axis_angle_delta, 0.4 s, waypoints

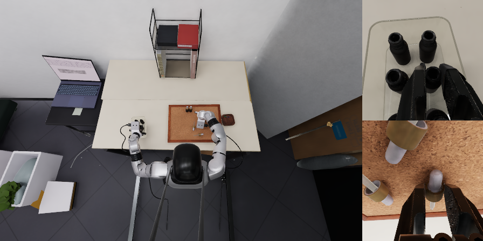R 399 -109 27, 35 -5 -94, 15 99 0, 19. L 305 327 57, 80 -1 -60, -1 -100 1, 15. Camera -28 23 1045, 36 2 -93, 1 -100 -1

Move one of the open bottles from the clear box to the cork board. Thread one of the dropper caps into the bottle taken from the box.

right position: -0.3 -0.2 1.8; rotation: -0.19 0.84 0.50 0.4; gripper: 0.0
left position: 0.0 -0.1 5.4; rotation: 0.05 -0.52 -0.85 0.2; gripper: 0.0
